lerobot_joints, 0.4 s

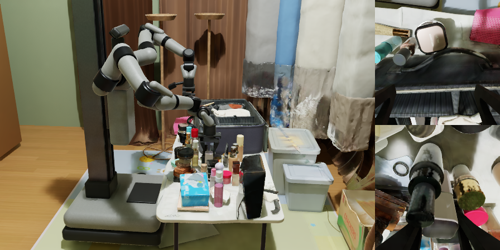R joints -54 42 -73 -109 -24 55 -72, 421 -141 105, 2 -14 -99, 100 10 0, 38. L joints -20 111 -15 -143 -25 -49 -53, 285 254 225, 0 -2 -100, -11 99 -2, 90. Camera 494 -1752 829, -10 93 -34, 99 11 0
{"right_j1.pos": -53.8, "right_j2.pos": 42.0, "right_j3.pos": -73.4, "right_j4.pos": -109.1, "right_j5.pos": -23.5, "right_j6.pos": 55.0, "right_j7.pos": -71.9, "right_grip.pos": 42, "left_j1.pos": -19.8, "left_j2.pos": 110.9, "left_j3.pos": -15.4, "left_j4.pos": -143.4, "left_j5.pos": -25.4, "left_j6.pos": -49.0, "left_j7.pos": -52.8, "left_grip.pos": 99}

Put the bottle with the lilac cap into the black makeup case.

{"right_j1.pos": -57.5, "right_j2.pos": 43.8, "right_j3.pos": -72.9, "right_j4.pos": -112.0, "right_j5.pos": -22.2, "right_j6.pos": 55.2, "right_j7.pos": -75.1, "right_grip.pos": 32, "left_j1.pos": -31.3, "left_j2.pos": 121.9, "left_j3.pos": -32.4, "left_j4.pos": -134.3, "left_j5.pos": -42.2, "left_j6.pos": -56.1, "left_j7.pos": -30.6, "left_grip.pos": 99}
